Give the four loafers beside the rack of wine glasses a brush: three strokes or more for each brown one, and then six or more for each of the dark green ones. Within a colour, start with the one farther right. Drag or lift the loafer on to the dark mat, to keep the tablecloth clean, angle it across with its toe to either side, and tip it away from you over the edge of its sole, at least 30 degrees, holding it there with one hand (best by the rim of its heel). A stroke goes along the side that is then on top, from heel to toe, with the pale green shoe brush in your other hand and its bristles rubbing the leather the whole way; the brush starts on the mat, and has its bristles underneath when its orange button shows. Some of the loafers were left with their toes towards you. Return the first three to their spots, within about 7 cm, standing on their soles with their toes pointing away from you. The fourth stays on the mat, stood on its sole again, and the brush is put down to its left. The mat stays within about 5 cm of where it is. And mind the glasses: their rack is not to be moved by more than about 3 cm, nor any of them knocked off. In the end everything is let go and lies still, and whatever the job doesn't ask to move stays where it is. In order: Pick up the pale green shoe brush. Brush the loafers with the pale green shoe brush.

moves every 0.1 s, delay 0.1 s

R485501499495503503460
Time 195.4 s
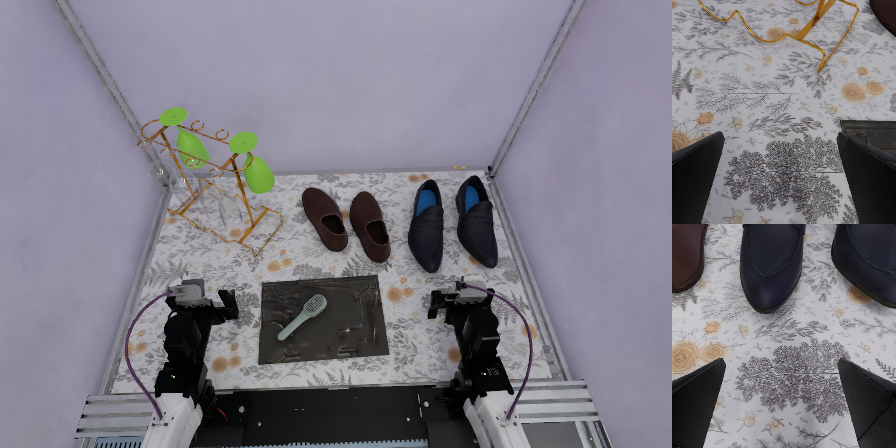C555 R573716346501525597600495501090 L420715346496520598600492505091

R471503497490506506460
R466502497488508507471
R470497497488514508500
R478494498489521509500
R480493498491521509500
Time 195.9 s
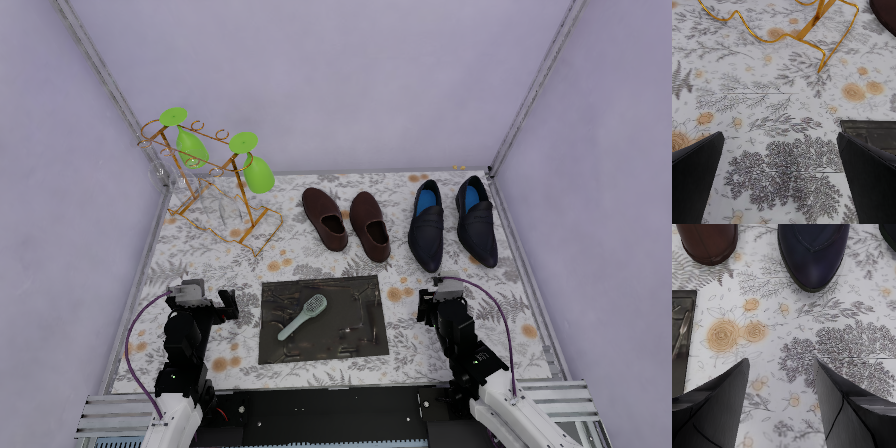C555 R558720344498543590600499503051 L420715346496520598600492505091

R475495497490521509500
R475497496489522509500
R476497496490519509500
R473497495490519509500
R473500492489518509500
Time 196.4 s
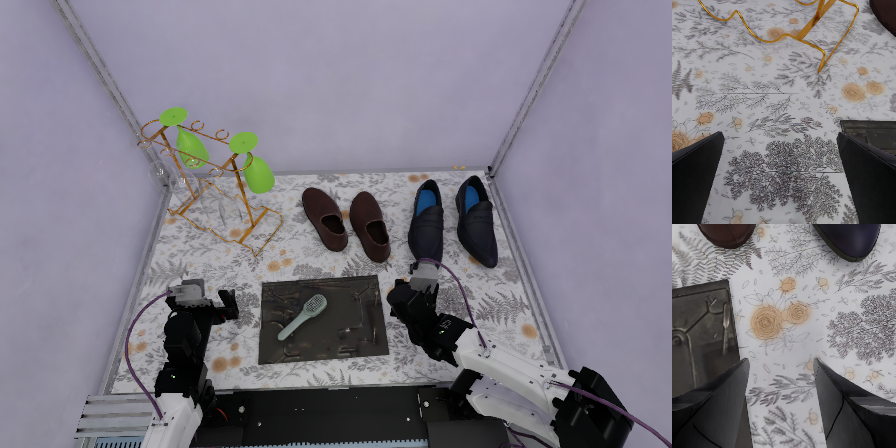C555 R545720343507558581599505489051 L420715346496520598600492505091

R474499492490516507500
R471500492488516507500
R471501490487516507500
R472501490487513506500
R469503487486512506500
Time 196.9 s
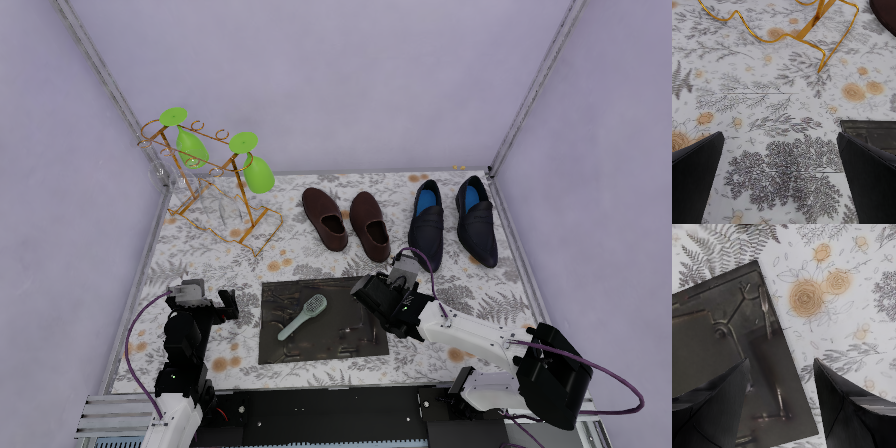C555 R529720343513572569595511471051 L420715346496520598600492505091

R468503485484512506500
R470503486485511506500
R467503485484511506500
R467504483483511506500
R470502484484510505500
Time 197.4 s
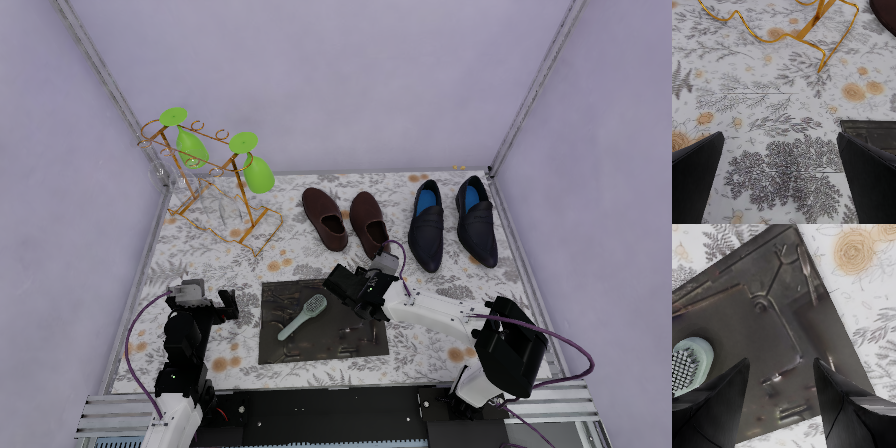C555 R515721341513584553589514457051 L420715346496520598600492505091

R467503483484510505500
R467503482482510505500
R470502483484509504500
R467502482483510504500
R468502480482510504500
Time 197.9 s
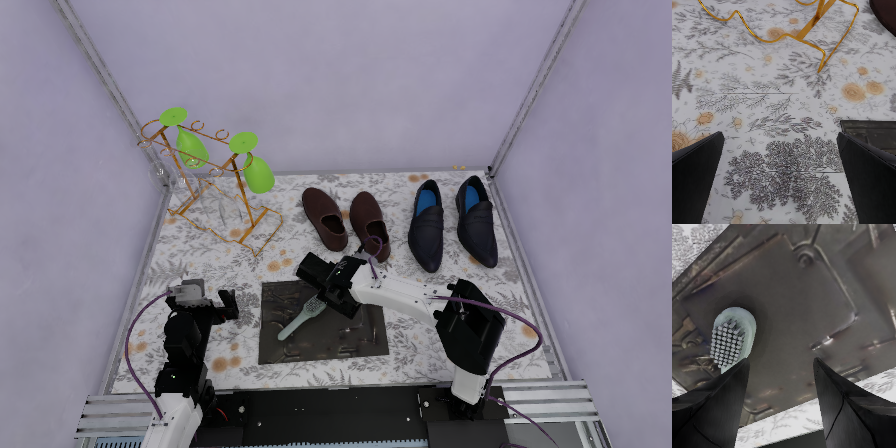C555 R500722340509592539584514447051 L420715346496520598600492505091

R470501481483509503500
R468502480482509504500
R468502479481510504500
R471501480482509503500
R473501480483508503500
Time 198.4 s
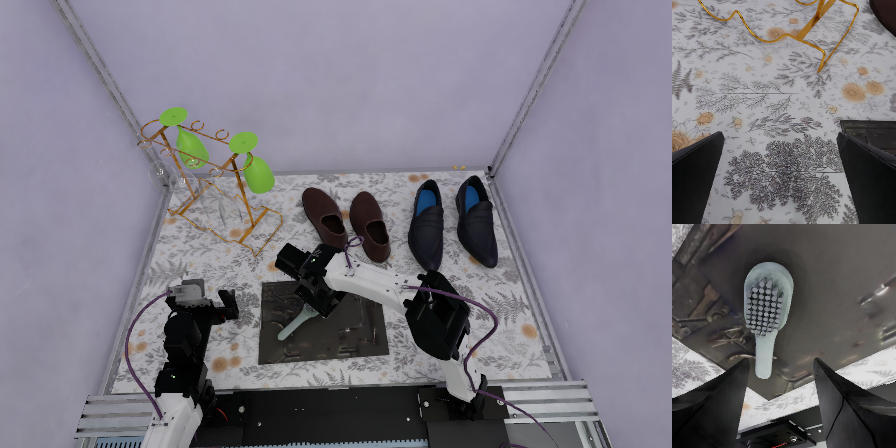C555 R483723338501598519575512435051 L420715346496520598600492505091

R478501478484507501500
R480500479485507501500
R483500480487506500500
R488500481488505499500
R496500483491504497500
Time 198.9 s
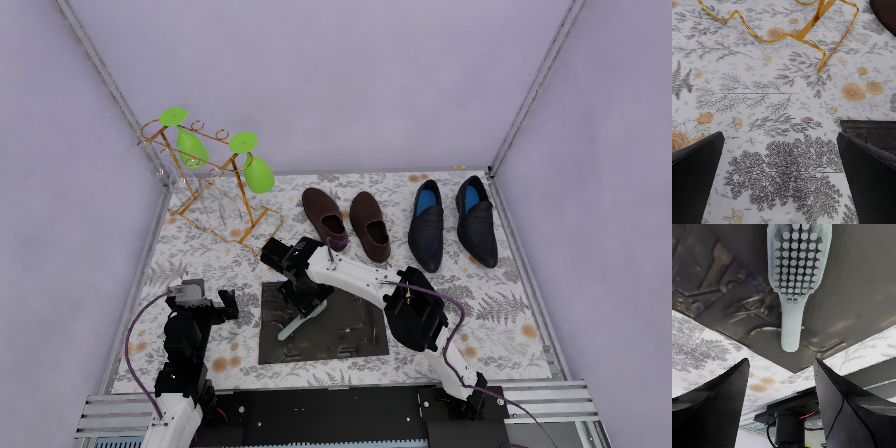C555 R473723336496600506570507429051 L420715346496520598600492505091

R501503485493502497500
R505506485495501496500
R506509486496501496500
R506512487497501495500
R507514487497501495500
